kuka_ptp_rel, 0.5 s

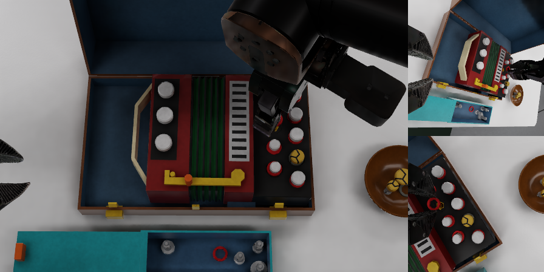R joints -95 -11 108 -67 94 -72 -10, 490 -79 84, 1 0 -100, -85 52 -1, 20. L joints -31 91 -53 -118 49 10 -37, 375 243 155, 24 -69 -68, -94 -33 0, 30. Camera 159 0 861, 36 2 -93, 3 -100 -1

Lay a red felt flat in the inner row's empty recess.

R: PTP_REL {A1 1.33, A2 0.63, A3 0.60, A4 1.21, A5 0.87, A6 1.20, A7 -0.27}
R: GRIP(14.8)
L: GRIP(30.0)
